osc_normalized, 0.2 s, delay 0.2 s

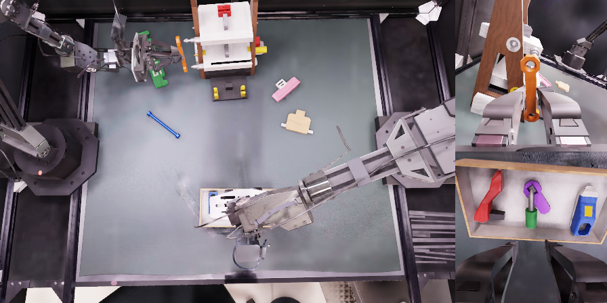R -119 -7 74, 16 0 -99, -4 100 0, 29. L 248 149 103, 8 -100 -1, -92 -8 38, 13. Camera -160 30 802, 21 0 -98, -2 -100 0

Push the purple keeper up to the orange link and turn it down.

[0.000, 0.000, 0.000, 0.000, 0.000, 0.000, -0.10, -0.003, 0.003, -0.001, 0.000, 0.000, 0.000, 1.00]
